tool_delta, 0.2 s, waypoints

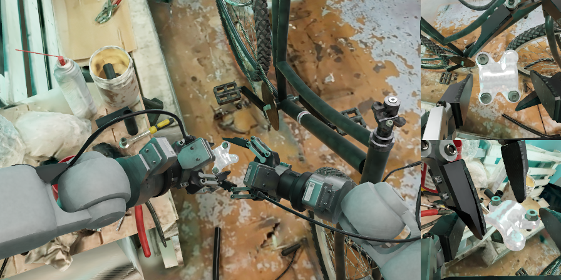R 17 782 365, -77 37 52, 32 -47 82, 74. L 15 777 359, 57 68 46, 49 16 -85, 58. Camera 1063, 0 89 46, 100 0 0

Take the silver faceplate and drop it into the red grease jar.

R500500500500500500476 L501499503501501500467
